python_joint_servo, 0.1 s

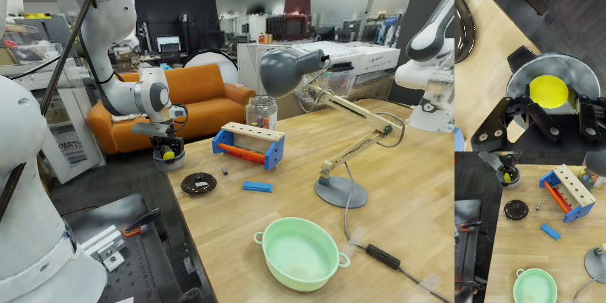R joints 44 30 7 -129 -8 159 17, 333 412 29, 0 0 -100, -63 78 0, 61. Camera 165 -338 455, 44 75 -49, 85 -53 -5
arm.servo_j([0.760, 0.522, 0.114, -2.260, -0.143, 2.781, 0.290])
arm.gripper.move(0.061)

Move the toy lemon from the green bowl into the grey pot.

arm.gripper.move(0.027)
